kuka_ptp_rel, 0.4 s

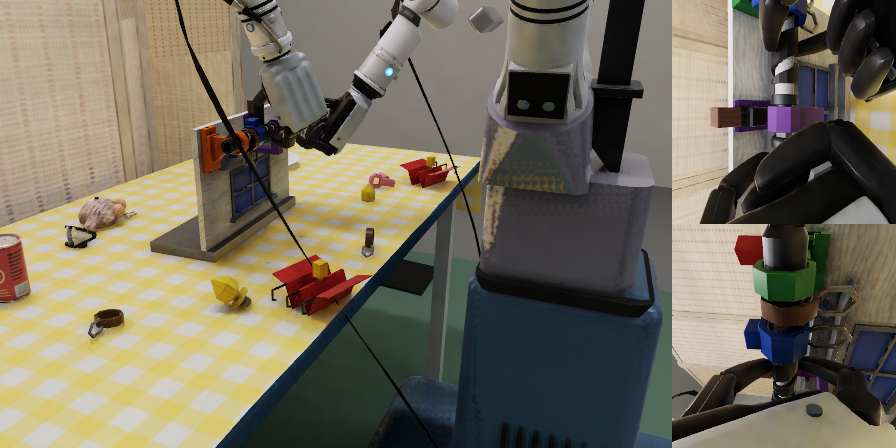R joints 89 -72 12 -118 -152 -46 -65, 430 -47 195, 95 28 12, 12 0 -99, 21, tips -7 78 132, -5 122 139, -14 89 85, -32 88 81, -51 93 79. L joints -95 -79 -16 -40 -156 81 8, 425 44 194, 72 -24 -65, -68 -3 -74, 22, tips 13 73 133, 16 119 139, 20 86 84, 37 87 77, 55 94 72. Camera -49 878 391, 36 -86 -35, -92 -39 0

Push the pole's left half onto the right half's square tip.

R: PTP_REL {A1 0.11, A2 -0.36, A3 0.12, A4 0.05, A5 0.19, A6 -0.47, A7 -0.02}
R: GRIP(0.0)
L: PTP_REL {A1 -0.20, A2 -0.11, A3 0.23, A4 0.20, A5 -0.20, A6 0.10, A7 0.01}
L: GRIP(0.0)
